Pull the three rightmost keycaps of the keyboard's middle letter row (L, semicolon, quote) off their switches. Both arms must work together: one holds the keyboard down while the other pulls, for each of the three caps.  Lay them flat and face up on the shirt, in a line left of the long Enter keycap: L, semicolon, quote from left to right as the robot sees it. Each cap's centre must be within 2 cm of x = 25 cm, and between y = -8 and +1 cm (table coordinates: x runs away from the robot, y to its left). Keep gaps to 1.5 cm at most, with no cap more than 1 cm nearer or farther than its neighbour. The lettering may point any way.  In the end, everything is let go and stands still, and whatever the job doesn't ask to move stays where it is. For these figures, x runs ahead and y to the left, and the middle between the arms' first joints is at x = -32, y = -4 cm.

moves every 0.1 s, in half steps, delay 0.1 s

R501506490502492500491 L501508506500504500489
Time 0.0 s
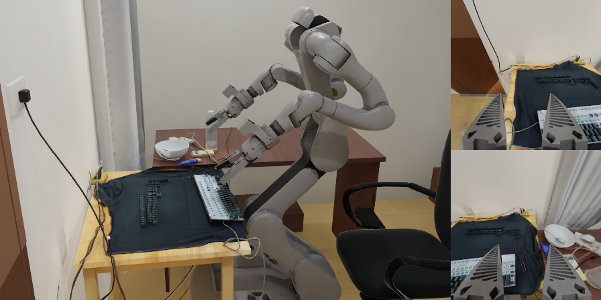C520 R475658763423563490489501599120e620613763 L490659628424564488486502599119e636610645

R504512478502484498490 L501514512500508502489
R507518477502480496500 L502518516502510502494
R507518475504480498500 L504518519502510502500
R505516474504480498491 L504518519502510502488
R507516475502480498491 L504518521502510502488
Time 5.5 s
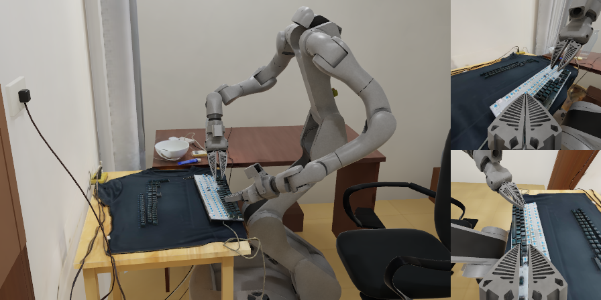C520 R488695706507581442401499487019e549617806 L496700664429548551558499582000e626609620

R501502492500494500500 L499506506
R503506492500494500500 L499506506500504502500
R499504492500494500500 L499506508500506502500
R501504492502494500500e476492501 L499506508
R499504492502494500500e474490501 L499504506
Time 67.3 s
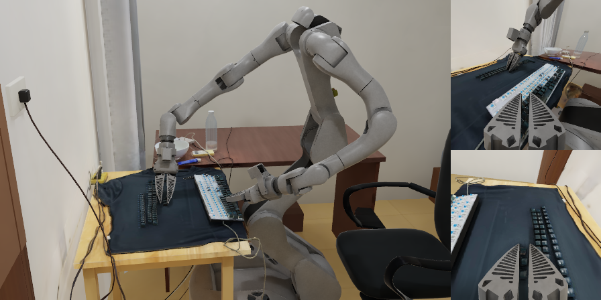C520 R433712683499581442401491489022e508605754 L499699665431547555562500578018e626608619

hold
R498492502
R500482498
R496478502
R493476505e502506538
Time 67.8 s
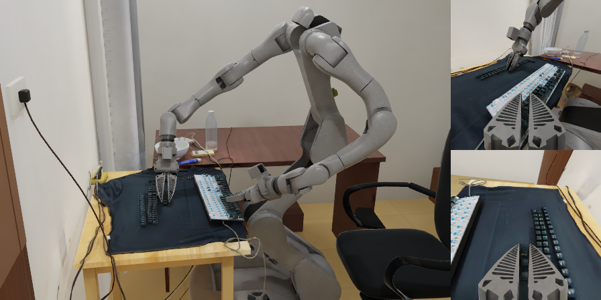C520 R435710682500582442401492489022e507606759 L499699665431547555562500578018e626608619

R494482503e504506519
R504500504
R502504504
hold
R498496498
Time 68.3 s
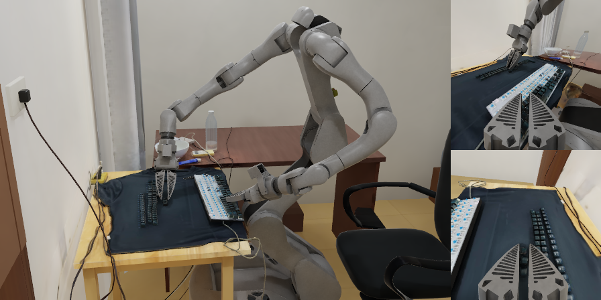C520 R434708683499582442401492490022e508606763 L499699665431547555562500578018e626608619

R498496498
hold
hold
hold
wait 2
R498494504e499498508
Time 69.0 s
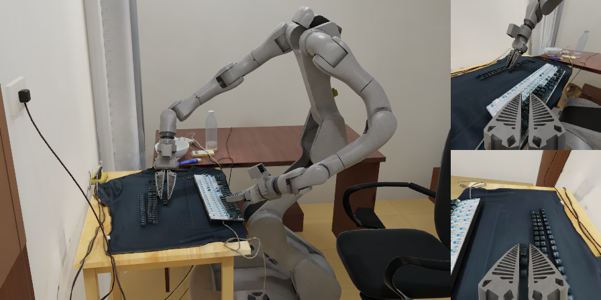C520 R434708683499581442401492490022e507606765 L499699665431547555562500578018e626608619

R495478513e497496530
R491456527e494490556
R490440539e494484574
R491434543e498482578
R498442540e501482568
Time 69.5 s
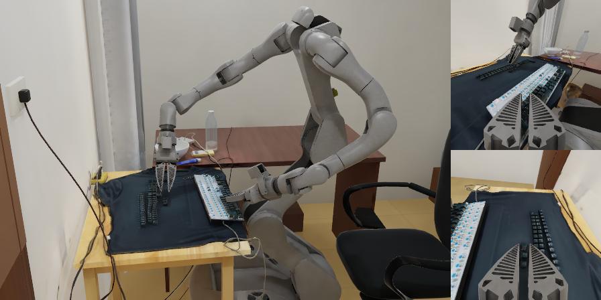C520 R434698689500581442401492489022e507604774 L499699665431547555562500578018e626608619

R501460528e501486546
R497480514e500492522
R494490503
R496492498
R498494498
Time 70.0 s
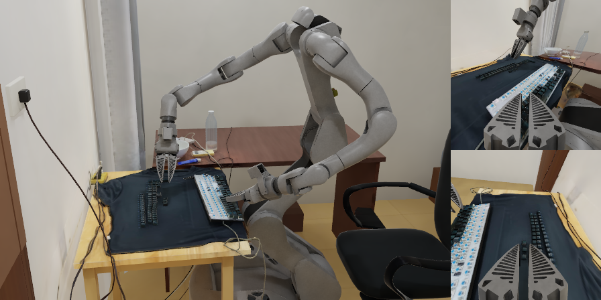C520 R434693693499582442401492490022e507602782 L499699665431547555562500578018e626608619

R498496500
R498496500
R498496498
R498496498
R498496498
R498496496
R498496496
R500496498
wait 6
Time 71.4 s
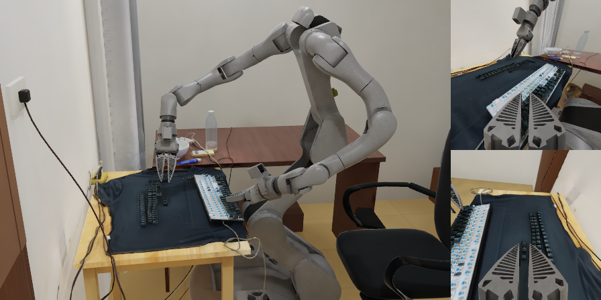C520 R433693693499581442401492490022e507602782 L499699665431547555562500578018e626608619

hold
hold
hold
hold
hold
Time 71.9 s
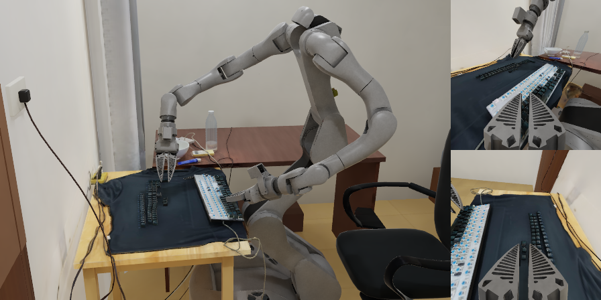C520 R433693693499581442401492490022e507602782 L499699665431547555562500578018e626608619

hold
hold
hold
hold
hold
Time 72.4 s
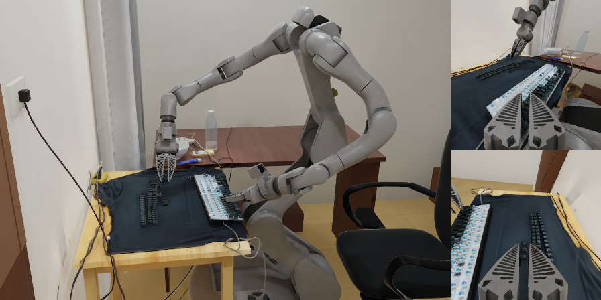C520 R433693693499581442401492490022e507602782 L499699665431547555562500578018e626608619

done
